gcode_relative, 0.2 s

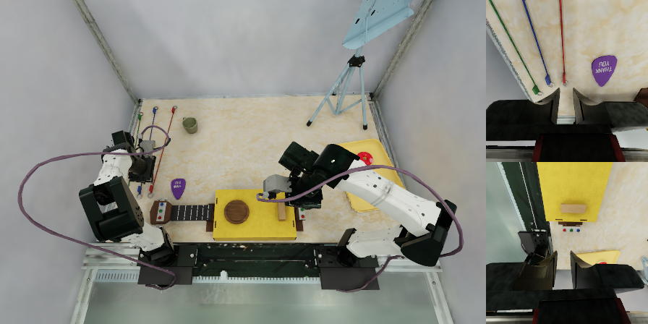R 121 -154 211, -1 20 -98, 100 0 -1, 27. L 265 410 74, 28 -1 -96, -9 -100 -2, 27. Camera -162 0 960, 50 4 -87, 1 -100 -4

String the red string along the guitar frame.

T1 G91 G1 X0.0 Y0.0 Z0.0 A0.0 B0.0 C0.0 S25.8
T2 G91 G1 X0.0 Y0.0 Z0.0 A0.1 B-0.2 C-0.1 S26.4
